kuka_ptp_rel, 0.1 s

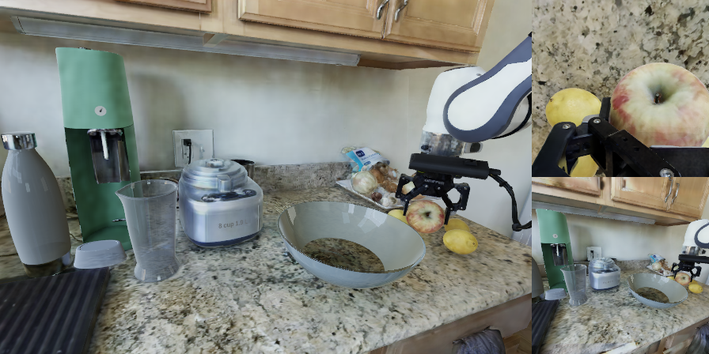R joints 14 5 -8 -140 -1 146 58, 480 45 85, -1 -3 -100, 78 62 -2, 83. Camera 97 650 370, 87 -38 -32, -39 -92 5

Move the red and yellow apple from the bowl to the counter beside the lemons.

PTP_REL {A1 -0.08, A2 0.75, A3 0.10, A4 -0.11, A5 0.08, A6 0.87, A7 0.15}
GRIP(42.7)
